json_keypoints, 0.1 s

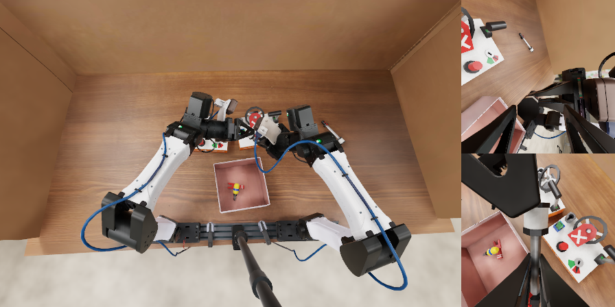R 290 -79 221, 30 57 -77, 88 -47 0, 11. L 309 -26 263, 7 -91 -41, -27 -42 87, 57. Camera 31 33 899, 31 -1 -95, -2 -100 0
{"right": {"points": [253.8, -146.8, 312.8, 276.4, -71.8, 220.7, 303.4, -86.3, 220.6]}, "left": {"points": [300.7, 82.7, 312.3, 299.0, -42.2, 296.3, 319.6, -10.3, 229.5]}}

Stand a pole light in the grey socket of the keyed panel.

{"right": {"points": [253.9, -146.9, 312.7, 281.1, -74.3, 220.6, 298.7, -83.8, 220.5]}, "left": {"points": [301.0, 76.9, 300.1, 302.2, -47.7, 280.6, 320.2, -12.9, 213.7]}}
